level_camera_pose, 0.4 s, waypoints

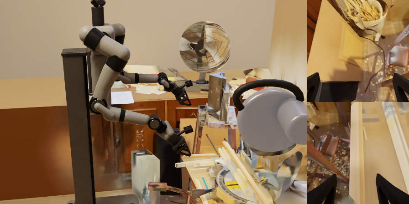R 177 863 1616, 71 70 7, 10 0 -100, 49. L 223 778 2152, 69 68 23, 13 20 -97, 89. Base. Camera 894, 0 34 94, 100 0 0
R544716654571570507510500400049 L556694788569568523513520403089 B500500500

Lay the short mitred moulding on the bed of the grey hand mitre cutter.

R545718654571570507509500400049
